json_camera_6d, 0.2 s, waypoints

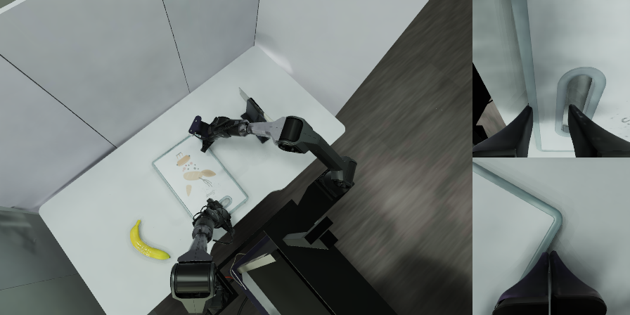R -135 -81 1155, -41 12 90, 34 -90 27, 0. L -46 213 1059, 28 10 95, -62 -74 26, 36. Camera 1095, 0 -29 -96
{"right": {"position": [-0.135, -0.081, 1.155], "rotation": [-0.845, -0.423, -0.328, 0.344, -0.898, 0.274], "gripper": 0.000}, "left": {"position": [-0.046, 0.213, 1.059], "rotation": [-0.730, 0.668, 0.144, -0.622, -0.737, 0.264], "gripper": 0.036}}

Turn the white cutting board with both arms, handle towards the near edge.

{"right": {"position": [-0.144, -0.076, 1.152], "rotation": [-0.838, -0.421, -0.347, 0.336, -0.900, 0.279], "gripper": 0.000}, "left": {"position": [-0.044, 0.208, 1.059], "rotation": [-0.729, 0.668, 0.152, -0.630, -0.740, 0.234], "gripper": 0.051}}
